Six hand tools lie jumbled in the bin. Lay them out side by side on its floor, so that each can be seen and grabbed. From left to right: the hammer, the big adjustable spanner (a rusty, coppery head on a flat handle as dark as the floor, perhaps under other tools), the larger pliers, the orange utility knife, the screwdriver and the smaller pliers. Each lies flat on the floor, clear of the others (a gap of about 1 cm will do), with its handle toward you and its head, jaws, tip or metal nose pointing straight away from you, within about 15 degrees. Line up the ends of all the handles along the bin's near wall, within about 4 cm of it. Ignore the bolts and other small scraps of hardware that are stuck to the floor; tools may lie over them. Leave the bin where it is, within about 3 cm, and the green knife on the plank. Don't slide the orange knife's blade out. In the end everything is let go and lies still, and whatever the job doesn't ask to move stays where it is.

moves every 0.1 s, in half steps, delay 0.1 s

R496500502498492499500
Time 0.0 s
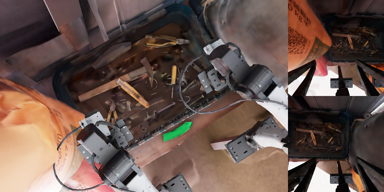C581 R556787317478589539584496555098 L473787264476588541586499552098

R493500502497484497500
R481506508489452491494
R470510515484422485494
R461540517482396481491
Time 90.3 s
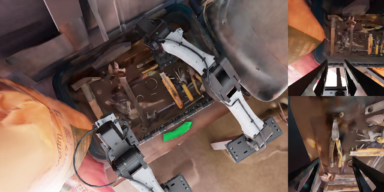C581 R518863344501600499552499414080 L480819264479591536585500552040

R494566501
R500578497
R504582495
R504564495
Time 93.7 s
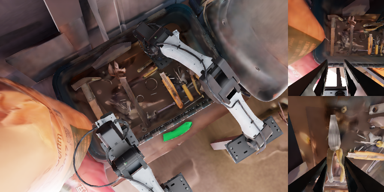C581 R518865336503600497573496432043 L480819264479591536585500552040

R480456391503358505490
R474456402504356511490
R469452408504356514490
R471462418504366514490
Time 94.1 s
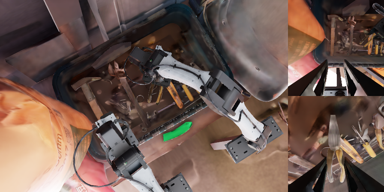C581 R517865316506600497600494495043 L480819264479591536585500552040

R472474426504376514490
R477506456504412514490
R482530481504444511490
R482530501506470512490
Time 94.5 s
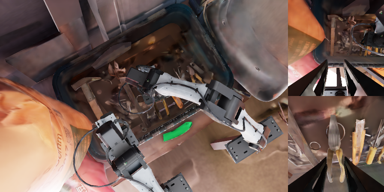C581 R515869305505600498590496543043 L480819264479591535585500552040

R481528511504484511490
R485522509504490508490
R492518507502494504490
R496506505
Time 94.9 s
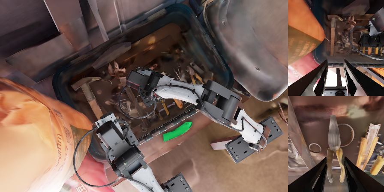C581 R513874306501600500588499548043 L480819264479591535585500552040

R495498503
R497494503
R497494503
R499494502
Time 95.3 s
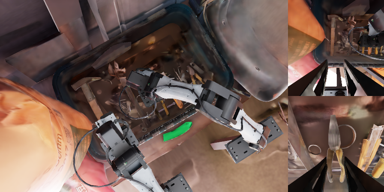C581 R513874306500600500588500548043 L480819264479591535585500552040

R500494503
R500494503
R500494503
R499496502
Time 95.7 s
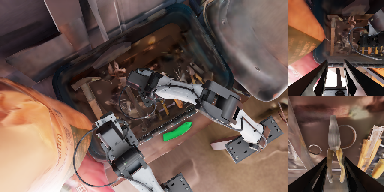C581 R513874306500600500587500549043 L480819264479591535585500552040

R499494502
R499494502
R499496502
R497496503
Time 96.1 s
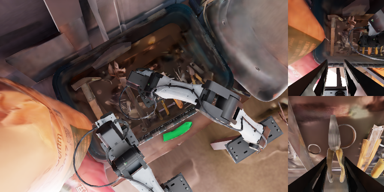C581 R513874306501600500587499549043 L480819264479591535585500552040

R496496502
R496496502
R496496502
R496502502
R496508502
R497508500502500501518
R497508500502500501518
R497508500502500501517
R499508502
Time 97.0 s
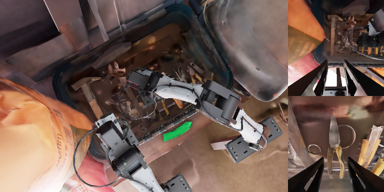C581 R513874306501600500587499549060 L480819264479591535585500552040

R499508502
R500508500
R501496498 L501500498500500500540
R504484498 L500500500500500500540
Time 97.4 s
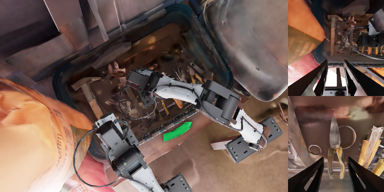C581 R512874306500600500587500549060 L480819264479591535585500552059

R504440498 L501500498500500500539
R503396500 L500500500500500500518
R520348501505498504500 L500500500500500500509
R541320500511498506500
